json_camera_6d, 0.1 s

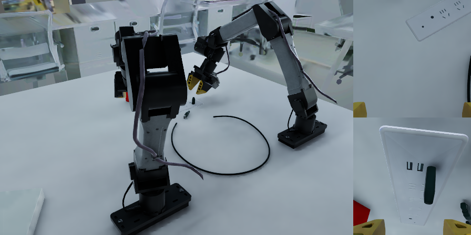R 76 -117 1299, -50 85 17, 63 49 -61, 39. L -124 -76 967, -4 34 94, 100 -7 7, 65. Camera 589, 0 -88 -48
{"right": {"position": [0.076, -0.117, 1.299], "rotation": [0.597, 0.199, 0.777, 0.628, 0.487, -0.607], "gripper": 0.039}, "left": {"position": [-0.124, -0.076, 0.967], "rotation": [-0.088, -0.938, 0.336, 0.995, -0.069, 0.068], "gripper": 0.065}}

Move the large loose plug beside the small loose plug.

{"right": {"position": [0.087, -0.144, 1.283], "rotation": [0.547, 0.086, 0.833, 0.678, 0.538, -0.501], "gripper": 0.047}, "left": {"position": [-0.101, -0.060, 0.995], "rotation": [-0.036, -0.944, 0.327, 0.999, -0.041, -0.009], "gripper": 0.058}}
